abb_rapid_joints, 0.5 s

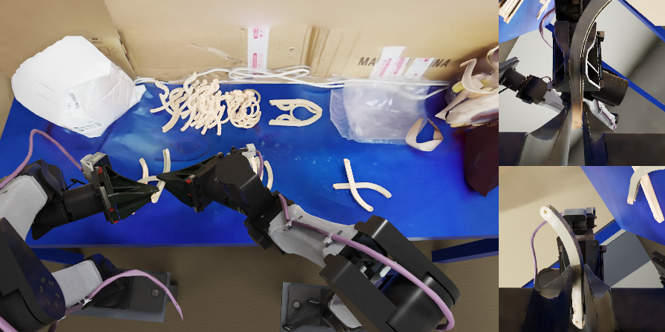R joints 49 89 30 37 -16 114, 210 131 132, 38 85 -37, -59 -8 -80, 11. L joints 34 78 30 -64 77 -10, 176 147 154, 47 -86 -21, 57 11 82, 10. Camera 11 -41 815, 33 2 -94, 8 -100 1
T_ROB_R: MoveAbsJ [49.2,89.4,29.8,37.3,-15.7,114.4], vmax, fine, tool0;
T_ROB_R: g_MoveTo 10.6;
T_ROB_L: MoveAbsJ [33.6,78.3,29.9,-64.1,76.6,-10.5], vmax, fine, tool0;
T_ROB_L: g_MoveTo 9.9;

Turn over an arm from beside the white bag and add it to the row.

T_ROB_R: MoveAbsJ [49.0,89.5,29.7,36.9,-16.6,114.5], vmax, fine, tool0;
T_ROB_R: g_MoveTo 0.0;
T_ROB_L: MoveAbsJ [33.6,78.5,29.8,-64.2,76.9,-9.8], vmax, fine, tool0;
T_ROB_L: g_MoveTo 24.5;
